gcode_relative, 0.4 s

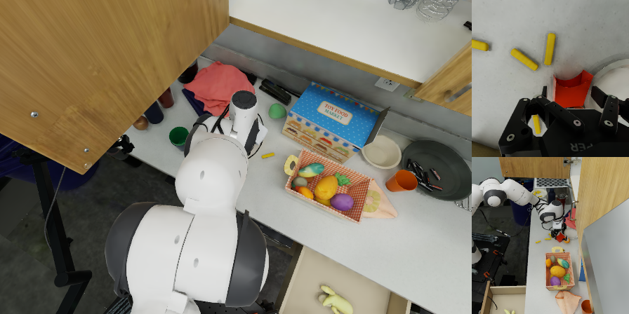R 628 304 218, 7 8 -99, 65 75 11, 84. Camera 279 62 1053, 31 24 -92, 61 -79 0

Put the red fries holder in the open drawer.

G91 G1 X-0.2 Y0.5 Z-0.4 A0.0 B0.1 C0.2 S50.3
